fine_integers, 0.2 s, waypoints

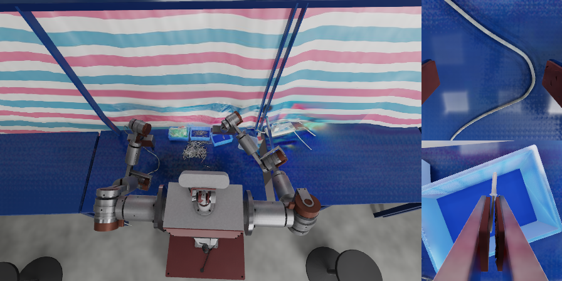R 617 -90 91, 36 0 -93, 0 -100 0, 3. L 460 422 107, -2 0 -100, -1 -100 0, 84. Camera -176 -26 1421, 48 1 -88, 4 -100 1
61685,-9029,9097,30859,-67,5807,301,46037,42179,10700,-31367,101,352,8400

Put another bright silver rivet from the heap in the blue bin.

61706,-9015,8967,30869,69,5856,0,46049,42184,10701,-31370,95,345,8400
